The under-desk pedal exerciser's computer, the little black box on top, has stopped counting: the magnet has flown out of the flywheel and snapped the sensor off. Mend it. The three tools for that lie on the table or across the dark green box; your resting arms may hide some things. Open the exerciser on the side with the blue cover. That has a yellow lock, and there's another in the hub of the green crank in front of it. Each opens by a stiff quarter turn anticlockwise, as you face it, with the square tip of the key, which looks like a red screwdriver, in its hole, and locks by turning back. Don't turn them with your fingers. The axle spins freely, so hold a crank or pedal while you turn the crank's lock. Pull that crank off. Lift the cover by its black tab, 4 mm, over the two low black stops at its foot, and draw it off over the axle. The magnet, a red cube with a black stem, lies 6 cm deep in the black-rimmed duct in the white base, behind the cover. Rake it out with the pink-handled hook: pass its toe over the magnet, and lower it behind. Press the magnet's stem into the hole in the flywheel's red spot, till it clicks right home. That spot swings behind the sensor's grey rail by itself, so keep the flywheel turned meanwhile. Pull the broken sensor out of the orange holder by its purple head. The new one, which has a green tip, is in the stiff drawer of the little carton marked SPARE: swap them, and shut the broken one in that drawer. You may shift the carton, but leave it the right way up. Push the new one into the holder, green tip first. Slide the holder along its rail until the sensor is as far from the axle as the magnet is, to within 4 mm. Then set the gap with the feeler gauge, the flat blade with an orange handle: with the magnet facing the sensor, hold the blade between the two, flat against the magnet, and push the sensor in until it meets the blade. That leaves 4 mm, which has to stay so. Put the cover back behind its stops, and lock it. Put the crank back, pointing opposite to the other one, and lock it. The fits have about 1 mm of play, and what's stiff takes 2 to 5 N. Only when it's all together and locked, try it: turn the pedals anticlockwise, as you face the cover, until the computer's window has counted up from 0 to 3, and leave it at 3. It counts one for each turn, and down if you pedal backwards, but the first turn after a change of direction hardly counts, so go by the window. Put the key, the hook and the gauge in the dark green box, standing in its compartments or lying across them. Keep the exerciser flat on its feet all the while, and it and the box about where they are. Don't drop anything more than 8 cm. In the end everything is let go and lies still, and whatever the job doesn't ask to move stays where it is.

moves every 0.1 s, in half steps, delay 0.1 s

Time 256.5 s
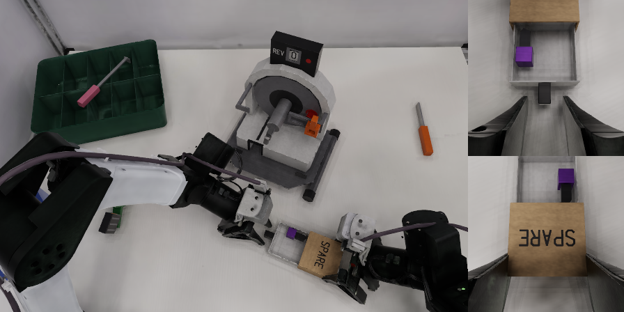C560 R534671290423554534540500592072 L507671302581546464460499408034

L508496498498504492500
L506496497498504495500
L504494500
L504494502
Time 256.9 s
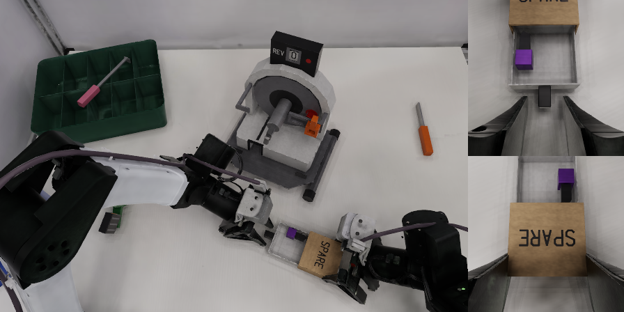C560 R534671290423554534540500592072 L508671301582543462459498409034

L503496504
L503496504
L503498504
L503498504
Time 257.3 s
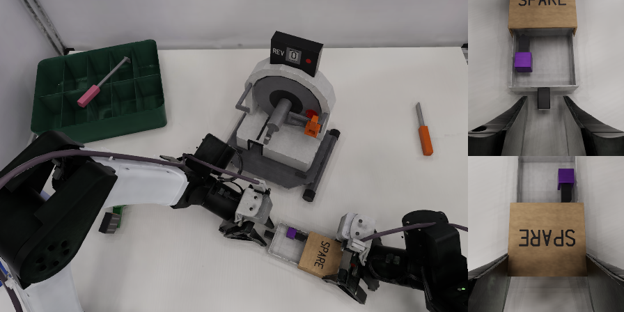C560 R534671290423554534540500592072 L508671301582542462458498409034

L503498504
L503498504
L501498503
hold
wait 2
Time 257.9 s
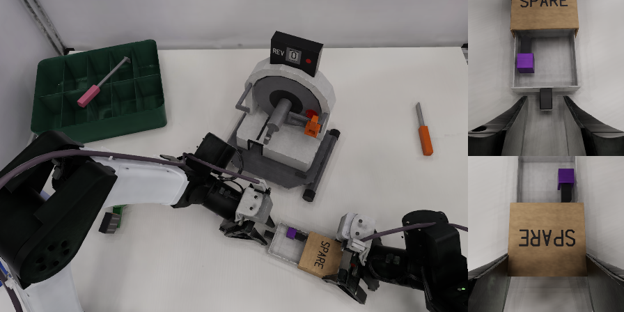C560 R534671290423554534540500592072 L509670302582542462458499409034

L508500498
L515500493
L525500488
L531500490
L532502492
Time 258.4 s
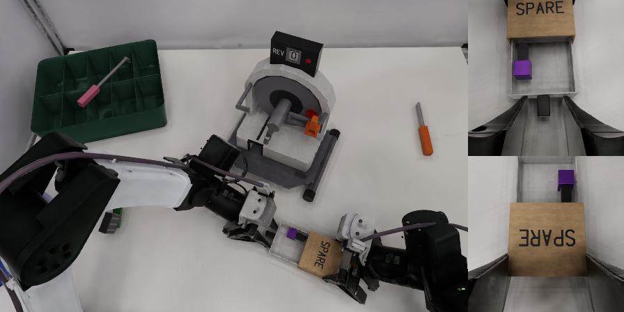C560 R534671290423554534540500592072 L511670300582542460456500410034

L534502491
L538504489
L541502488
L541502488
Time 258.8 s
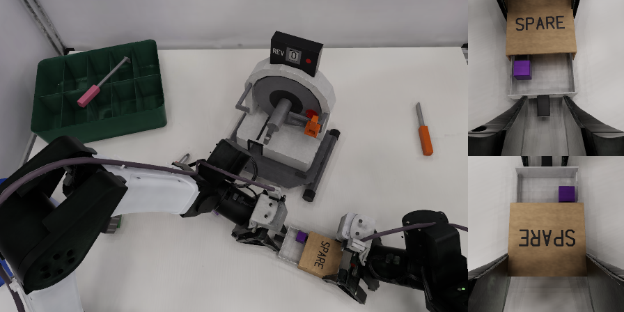C560 R534671290423554534540500592072 L516670297581542460456500410034

L543502487499494502500
L544502490499494502500
L546500491500494500500
L545500493500492500500
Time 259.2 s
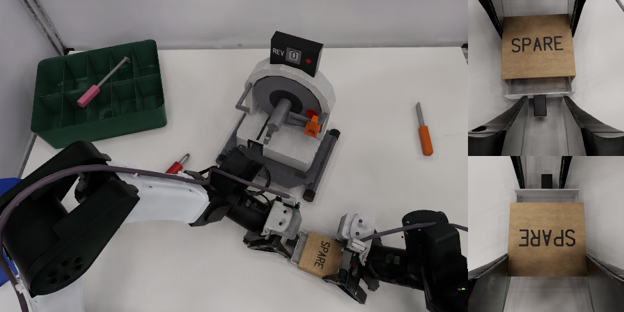C560 R534671290423554534540500592072 L521670294581542459455499411034

L542500494500492500500
L535500499500492500500
L529498502501494498500
L527494501
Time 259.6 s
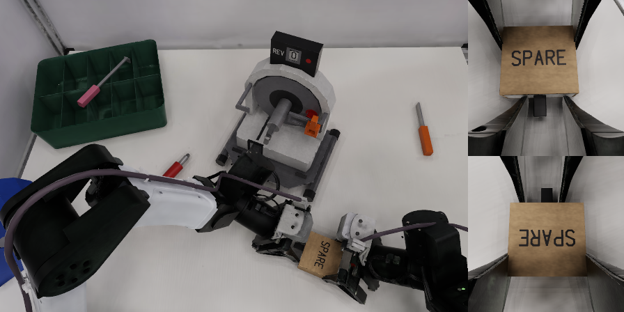C560 R534671290423554534540500592072 L524671293581544461458496409034

L525490500506500494500
L525488500506500494500
L517488502506500494500
L513488505506500494500
L508490507506500494500
L504490509506500494500
L499490511506500494500
L493490512506500494500
L494490511506500494500
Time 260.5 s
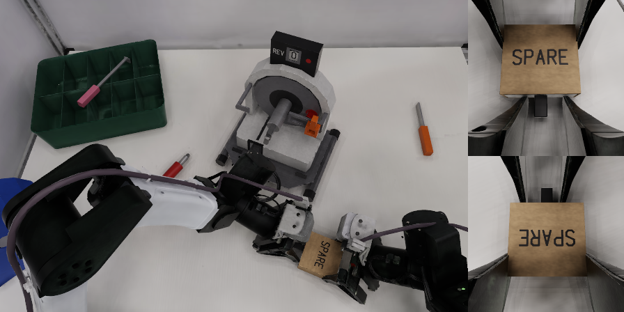C560 R534671290423554534540500592072 L524672293581544461458496409034

L495490509503500495500
L496490507
L496490507
L496490507
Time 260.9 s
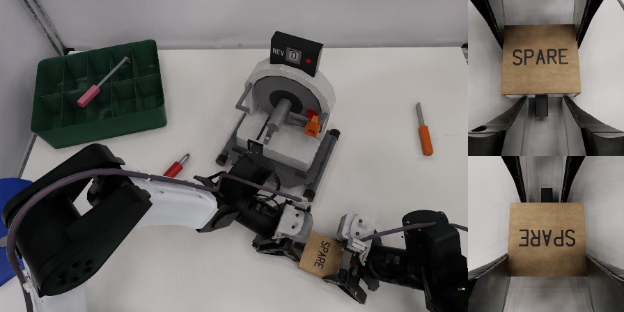C560 R534671290423554534540500592072 L524671294581543461458497409034

L495490509
L496492507
L497492505
L499494502
L498494499
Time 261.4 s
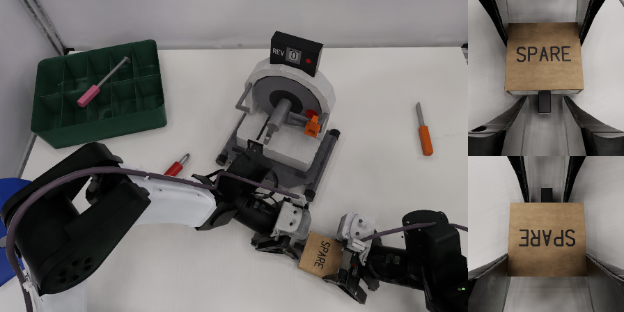C560 R534671290423554534540500592072 L523671295582543461458498409034

L498494499
L500494500
L502496501
hold
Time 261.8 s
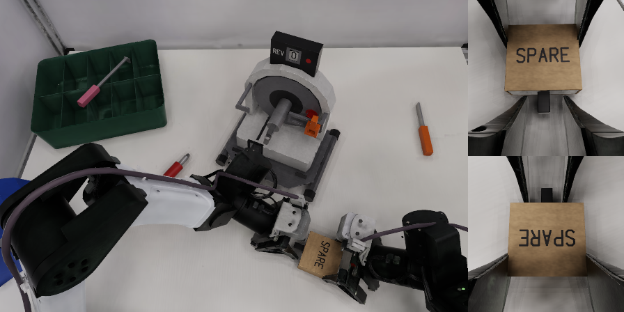C560 R534671290423554534540500592072 L523670295582542462458499409034

hold
hold
R500500500500500500514 L489480503
R500500500500500500514 L479458509
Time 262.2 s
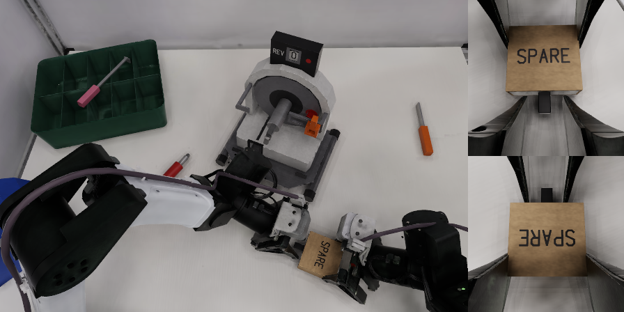C560 R534671290423554534540500592072 L523670295582542462458499409034

R500488500500500500512 L466438511500496504500
R500478500 L458430511500492509500
R499464502 L460454503497480519500
R497450505 L462484498495468527500
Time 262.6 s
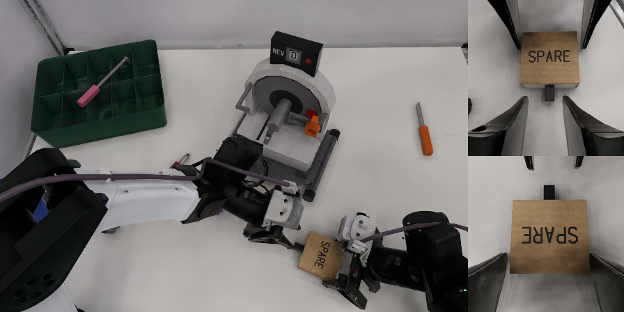C560 R535670289423554533540501592084 L519658297584541466461503408034

R499440511 L462512498493456533500
R501436510 L460530499491446536500
R521440525500512504460 L465526506492442532500
R539446542501520507460 L471516516495442525500
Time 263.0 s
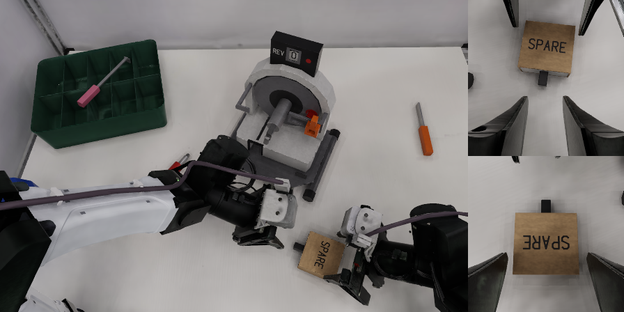C560 R535662291423553535541499591074 L513657296584551480478498403034

R542458544501522510470 L479508522498448517500
R547460547503522511500 L482506524497450514500
R547460548508520514500 L482508524497450514500
R547460548509518512500 L484508521496452511500
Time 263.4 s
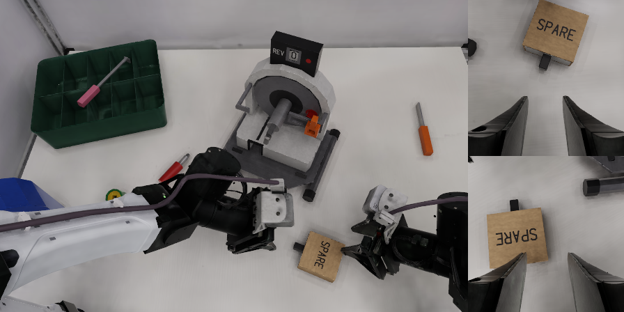C560 R544659298428551548556501583044 L510657297583556496498496400034

R555458550514520512500 L484508521496452511500
R556452551518518512500 L483508523495450513500
R558450552521518512500 L485508524495452513500
R560450560522520510500 L483508523495452513500
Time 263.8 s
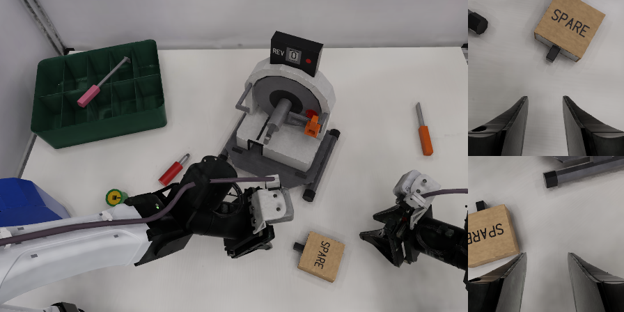C560 R555657304435547560569503572044 L508657298580559509516494401034

R559450567524520506500 L478512520494452515500
R560450569525522505500 L474516518491452516500
R561452579528524504500 L468516517491446516500
R561452588528526504500 L464516517491440516500
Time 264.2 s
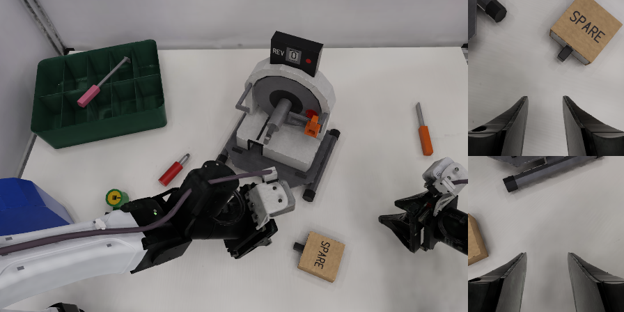C560 R564656311443542570578502563044 L506656300575562521532493406034

R544454574523520504500 L467514514494450515500
R547452576526522503500 L465514518493448512500
R558448582527528501500 L463514521493442512500
R572450589529534502500 L461516522491436513500
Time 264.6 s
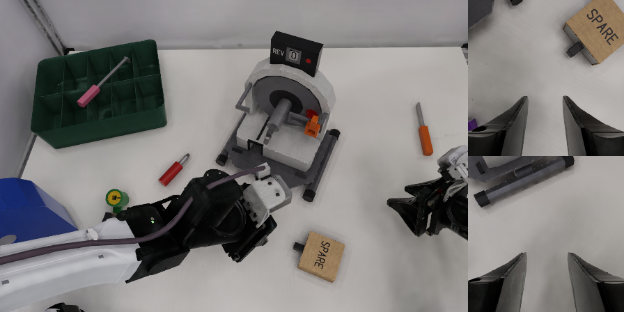C560 R569655319448537577583501555044 L503656301568565533550491414034

R578450591529538502500 L460516524490432515500
R582444595533540502500 L460516524489432512500
R584438601536542501500 L461510529490430510500
R585438608535544499500 L469500531493432508500
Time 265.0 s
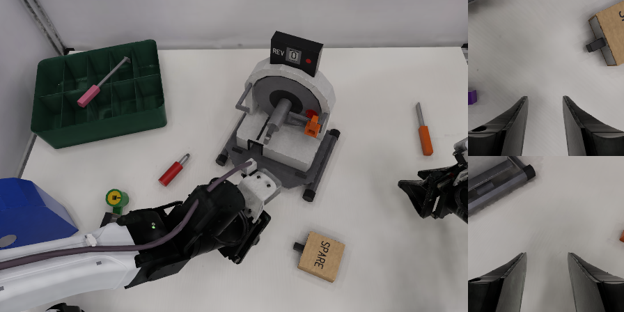C560 R578655328461532586591502541044 L498659302554572544571489430034

R584438610535544494500 L476494532499438506500
R579436609533542493500 L478496531501444507500
R577442608535542494500 L475502529501444507500
R568448608535542494500 L473504529501444507500
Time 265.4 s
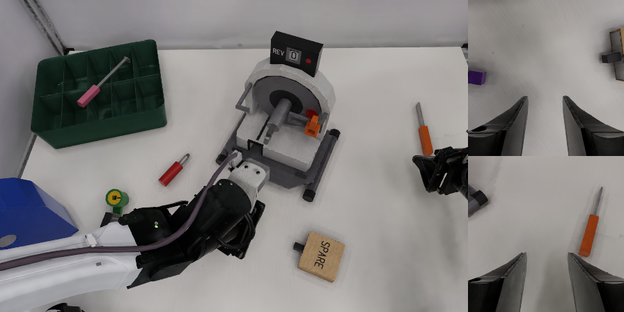C560 R588654341478526594597498523044 L496657304543573553584488448034

R563454601534540496500 L474506527502446508500
R563460598535544499500 L473508529500444509500
R566462600538546501500 L472508530500440509500
R554462580535540499500 L476508528500450509500
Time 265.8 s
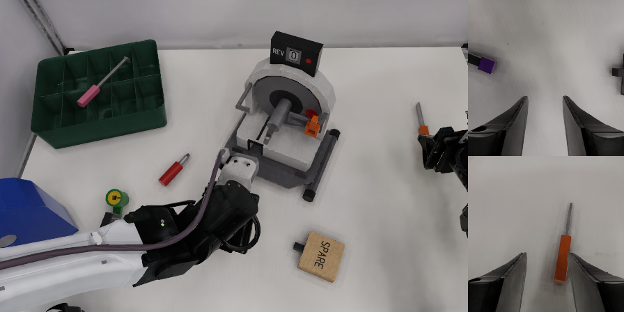C560 R595656353494519598600496507044 L493658306532575558593487466034

R543486558524532502500 L473508529502448508500
R532500538517526502500 L471508528502446508500
R524500531514518503500 L474508527504452509500
R518492526512512502500 L472506530506448510500
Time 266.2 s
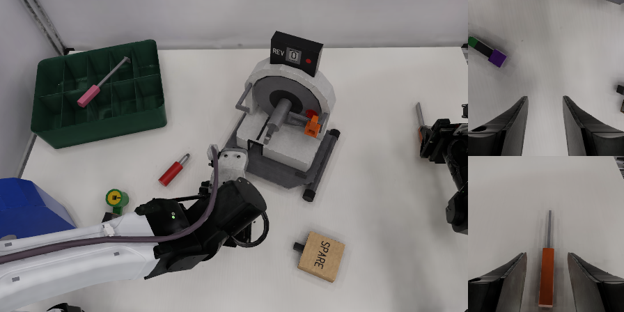C560 R599663358505518598600497495044 L492659308520577560598486485034

R514472521514508499500 L467506532507442508500
R510454524518506496500 L465504535509436509500
R511456522517506498500 L462504536510432510500
R509458521517506498500 L462506536509432512500
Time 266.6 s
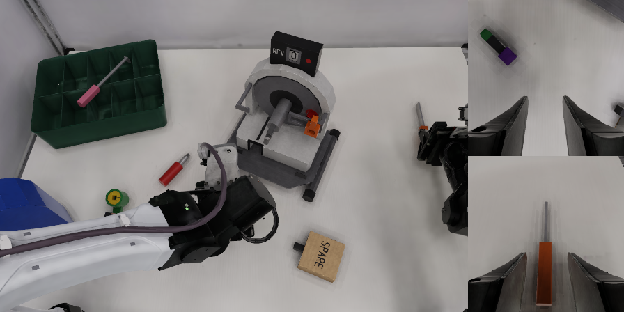C560 R599664358507519598600498494044 L490659310507578562599485508034

R508458523517506498500 L460508535509430512500
R507462520514504499500 L457510536509430512500
R502474513510502499500 L452510538510430515500
R503488504 L455506532512446516500
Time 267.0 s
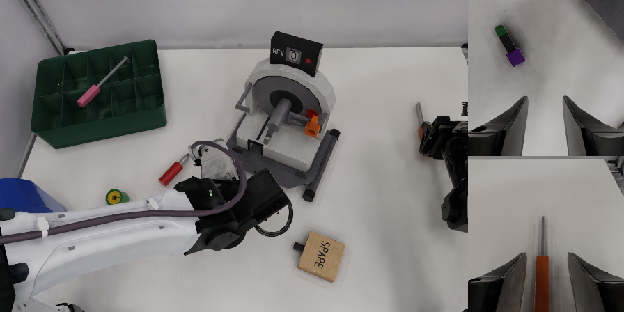C560 R601660360509512599600497492044 L489660313491579560592484535034

L453504531514452517500
L455502528515456518500
L457502533515454518500
L457502536516454520500
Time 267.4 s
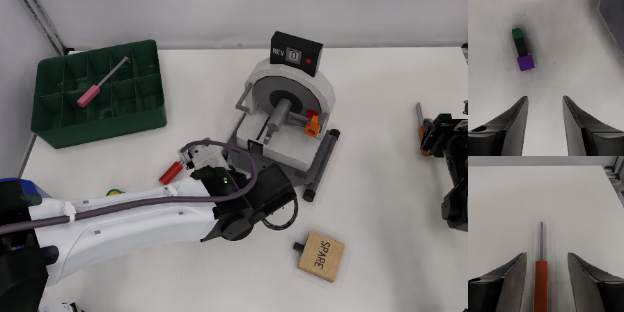C560 R601659361509511599600497491044 L487661315479579557584484552034

L454502534516456520500
L454500530516464520500
L458496523515474522500
L463494518515484522500
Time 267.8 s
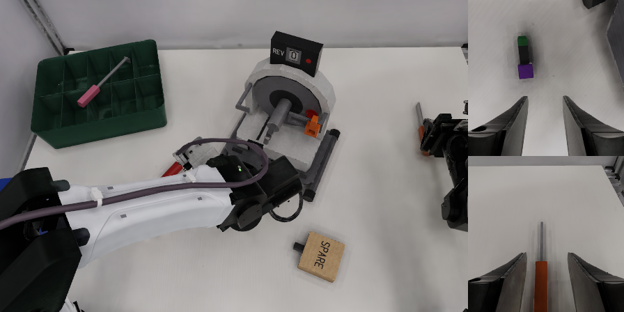C560 R601659361509511599600497491044 L486662318470578555574483565034

L467494518514490521500
L470496518514492521500
L473496517512494520500
L475496516512496520500
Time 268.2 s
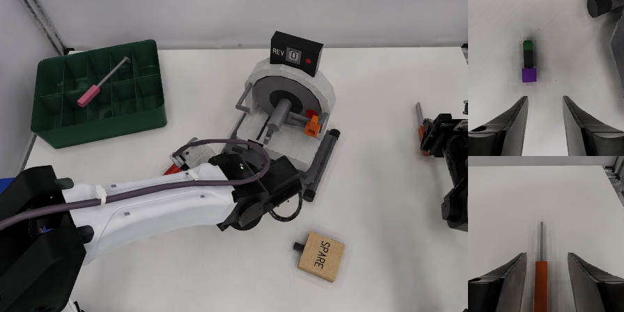C560 R601659361509511599600497491044 L484662318466577554572484568034

L479494514510498515500
L484490512509500512500
L492492510506500506500
L497494505
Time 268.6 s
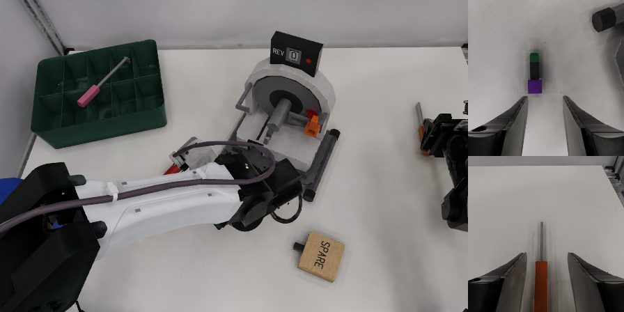C560 R601659361509511599600497491044 L481662320460572557572486568034

hold
hold
hold
hold
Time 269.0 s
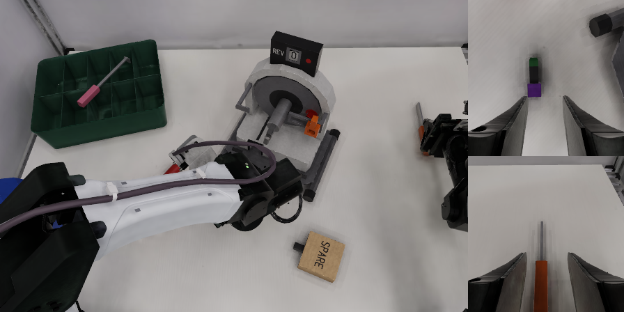C560 R601659361509512599600497491044 L481661320460571557572486568034

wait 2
R495524497495500502500 L496520503495500504500
R489548494489498503500 L491538509492500510500
R492548493489498503500 L491538509492500510500
R490546492489498503500 L493526508494500506500
R491540495489498503500 L502508505
R491534495492498502500 L506500506
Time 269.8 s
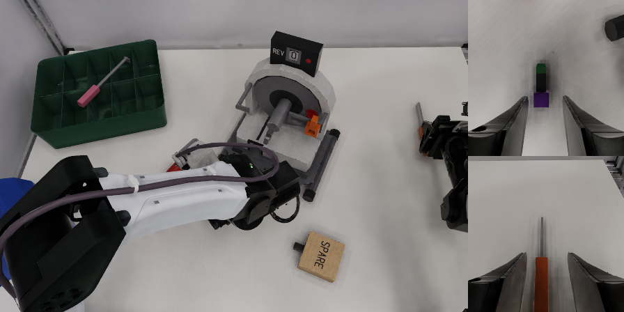C560 R601661360509513599600498491044 L479666321456571555572492569034

R491536495492498502500 L504500505
R491534495492498502500 L504500505
R493532496492498502500 L504502505
R493522496 L503502504
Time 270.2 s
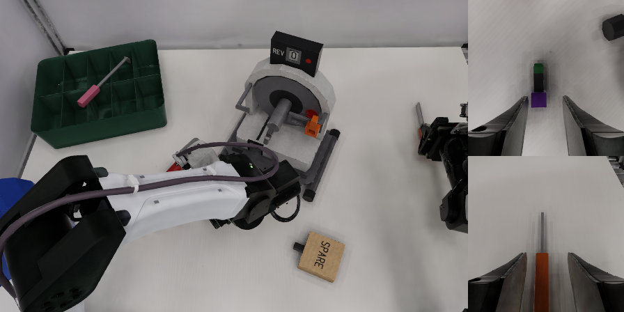C560 R600663360509515598600498491044 L480666321456571555572491569034

R494532494492498502500 L500512500498500504500
R492544493489498503500 L495520497494500506500
R491554491486498504500 L494530494492500510500
R491560488486498504500 L490534492492500510500
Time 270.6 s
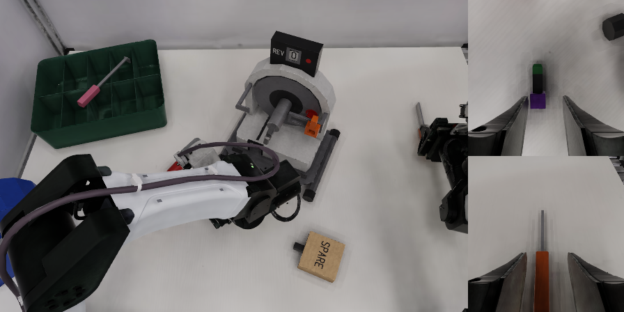C560 R600665360509517598600498491044 L479668321455571554572494569034

R491548491489498503500 L494524494493500508500
R492534493492498502500 L496514495
R493522496 L497506496
R493520496 L497504496
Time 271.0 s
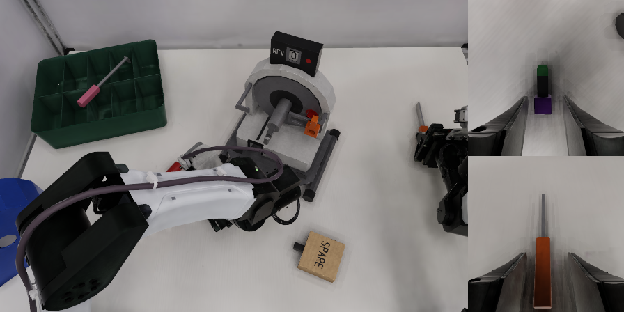C560 R600669359509520597600499491044 L479671321453571553573497569034

R493520496 L497504496
R493520496 L497506496
R495518497496500503460 L496506498499500502466
R494510499497500501460 L496506498499500502466
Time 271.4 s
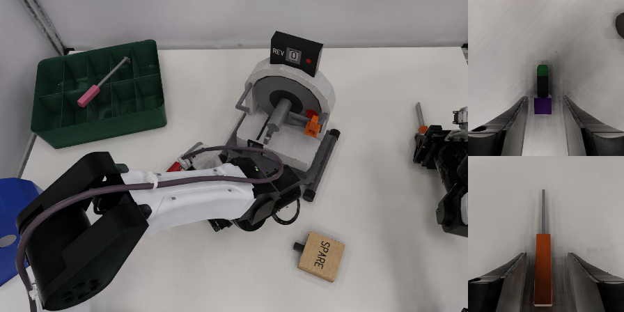C560 R600671358508523597600500492032 L479671321453571553573497569023

R497502501500500500468 L496504498499500502478
R500500500500500500485 L499506497499500502485
R503500499500500500485 L499506497499500502485
R503500499500500500485 L498506499499500502485
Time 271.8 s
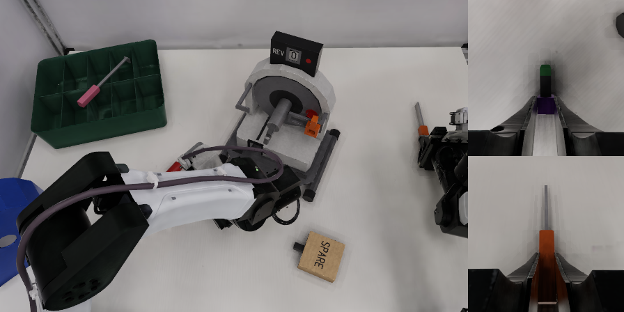C560 R599671358508523597600500492016 L479671321453571553573497569016

R505464507508500498490 L505474503505500491490
R507430513518500496490 L514442508510502482490
R505394516520494493490 L530418500512516479490
R500360521520488488490 L545398493512528479490
R493366517511482488490 L553402479509542484490
R487398511500476488490 L554420464504552493490
R484440500485474490490 L551438457499558502490
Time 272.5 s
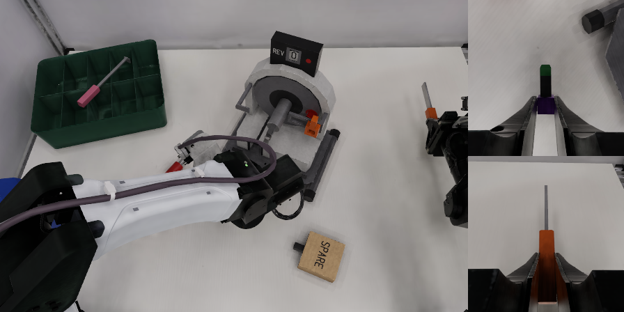C560 R597653361502514599600496498016 L485658320467571562581488557016

R484466491477472492490 L545444459498560504490
R480466478476470494490 L548442467498560504490
R478454474480468496490 L553442470497560501490
R473444467481468497490 L557440474499562502490
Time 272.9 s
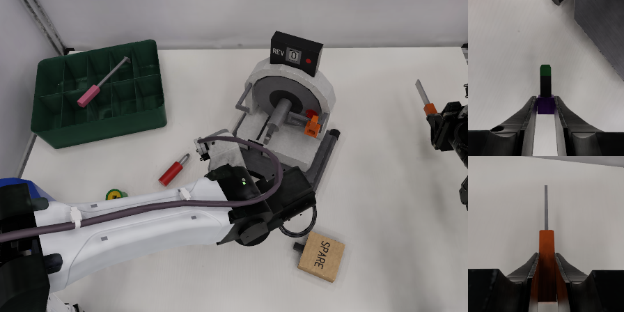C560 R595651358491526596599495511016 L491652315481571568594493534016

R470440463483468498490 L561438476500562500490
R466442458481468497490 L566434479501564498490
R467446457481468497490 L570428484502564496490
R469452460480468496490 L577422492501564494490
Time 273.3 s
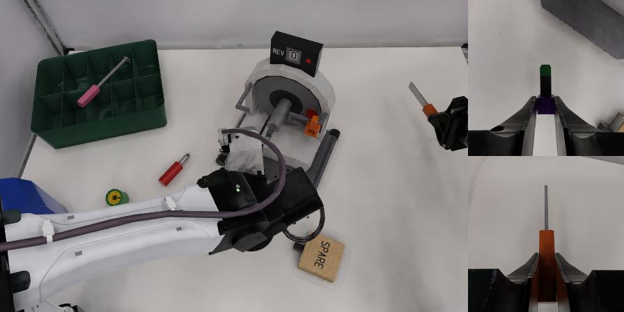C560 R590644353479534592597496524016 L496648313495572569600500508016

R472456464481468494490 L583418498502566492490
R473458467480468491490 L586414501503566490490
R473460469478468490490 L586414501504566489490
R473456467479468488490 L589420521506562489490
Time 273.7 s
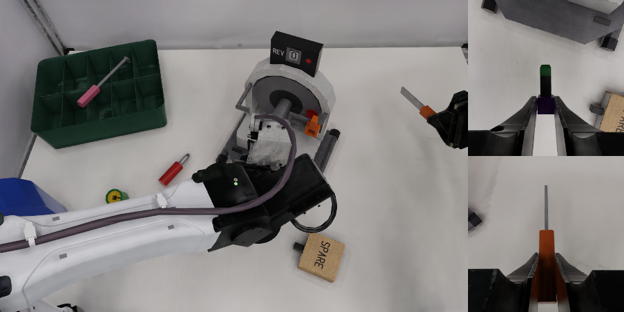C560 R587641350468544584593497537016 L505642313511574567598503480016

R470450463481468489490 L591426543507556488490
R474460465486474492490 L573442542507540488490
R470458459488474493490 L565468552506528489490
R466452454488470493490 L561484551503520490490
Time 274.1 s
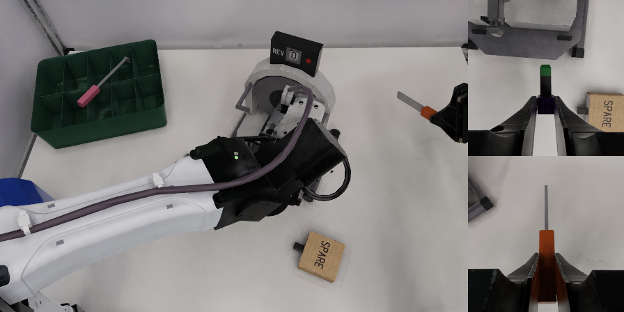C560 R586638347463553576589496546016 L513635319524573565593503462016

R459436450488466493490 L566484563502516488490
R454422447489464494490 L567480573504512484490
R450424441488462493490 L554474552505510482490
R447430434483460493490 L543468526505510482490
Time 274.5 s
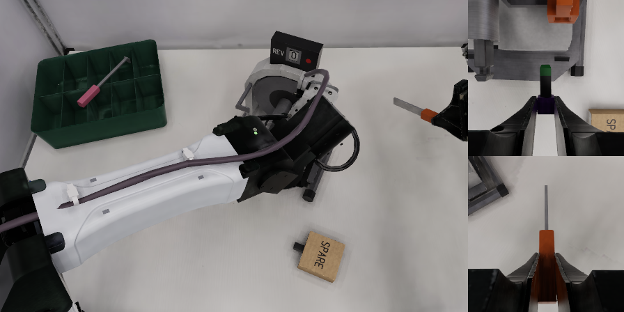C560 R583631343457560567582496557016 L518639329524574563592505460016

R447432434482460490490 L535466508505508482490
R444434435479458488490 L533462502505508482490
R445444434475458487490 L533462502505508482490
R449454431473458483490 L533462502505506482490
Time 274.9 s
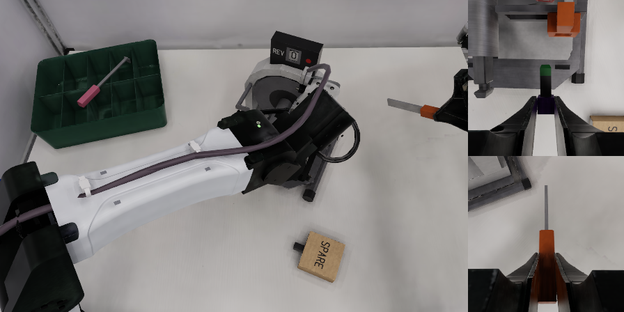C560 R576620339451567556571493571016 L519639329525574563591504459016

R466476441475470487490 L529464502505506482490
R473480437475472487490 L522470501505504487490
R479480438479476488490 L513478498502502492490
R479474443481476489490 L504482497
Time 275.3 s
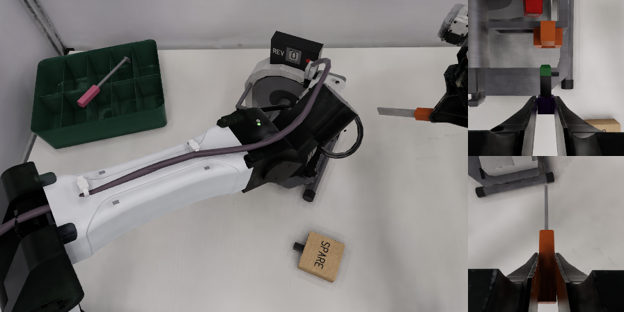C560 R572616334449575543560495580016 L522636330531571563590499457016

R480474448484478491490 L499486497
R486478451484482491490 L497490496
R488484455485484494490 L496494495
R489484458487486495490 L495494497
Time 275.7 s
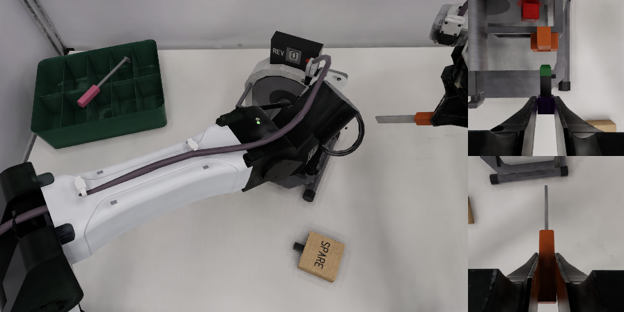C560 R570613330449579535553496585016 L523635330532571563590498457016

R488482459489486496490 L494498499
R487480461489486494490 L494502499
R486480463489486494490 L495504497
R489484466490488497490 L496506498
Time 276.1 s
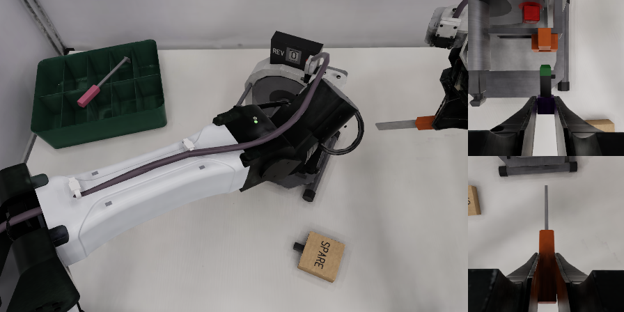C560 R568612328450581530548497588016 L523634330532570564590498457016

R493488471491492500490 L496506498
R496490475493494501490 L496506500
R496490477495496502490 L497504501
R497490480
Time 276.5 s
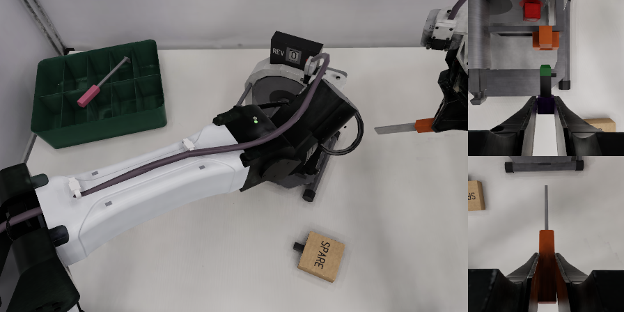C560 R568612327450582528546498589016 L523634330532571563590498457016

R497488480
R496490482
R496492486
R498496492
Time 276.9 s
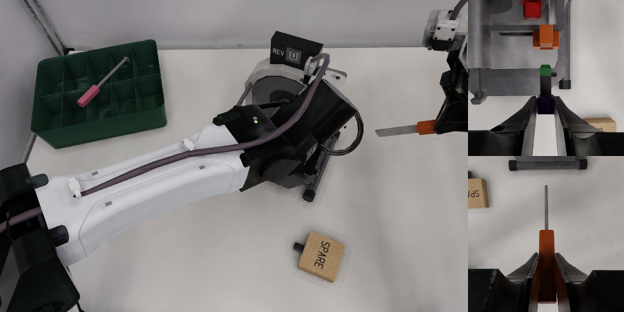C560 R568611325450582526545499589016 L522634330532571563590499457016

R498496495
R498496499
R497496501
R496496503
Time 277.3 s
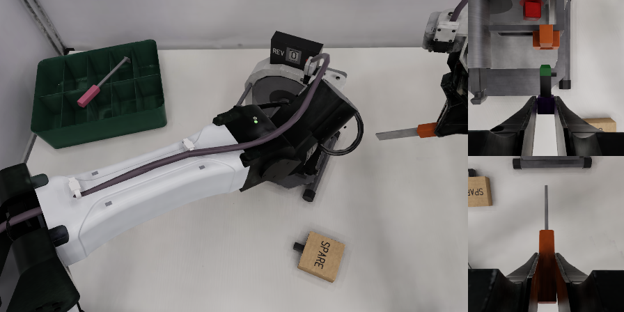C560 R568611324449583525544500590016 L522634330532571563590499457016

R497496501
R497496501
R497498501
R497498501
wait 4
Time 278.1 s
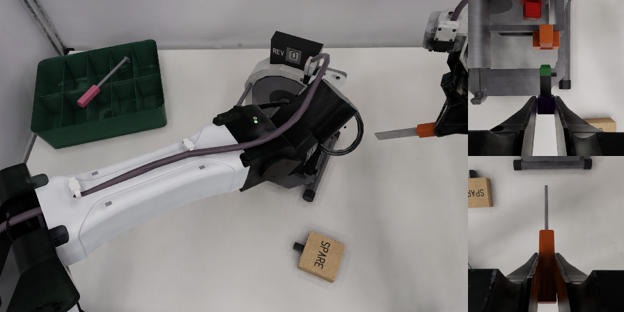C560 R567610324449582525544500590016 L522634330532571563590499457017

L503502504
L505502507
L508500511
L508502514
L506510510
L502520508
